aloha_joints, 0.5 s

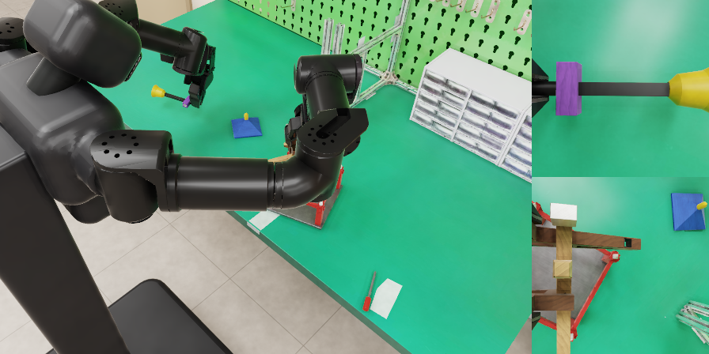R joints -88 -44 86 -93 -88 71 1, 518 -159 233, 24 29 -93, 76 -65 -1, 77. L joints -78 28 -113 -51 -151 -47 57, 544 358 62, -8 16 -98, 90 44 0, 13. Camera -202 -740 1057, 49 49 -72, 72 -70 1
[-1.355, 0.486, -1.975, -0.890, -2.637, -0.826, 0.992, 0.12, -1.531, -0.769, 1.504, -1.623, -1.534, 1.234, 0.021, 0.71]

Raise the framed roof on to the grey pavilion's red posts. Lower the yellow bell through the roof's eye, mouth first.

[-1.355, 0.486, -1.975, -0.890, -2.637, -0.826, 0.992, 0.00, -1.498, -0.737, 1.539, -1.568, -1.472, 1.178, 0.057, 0.67]
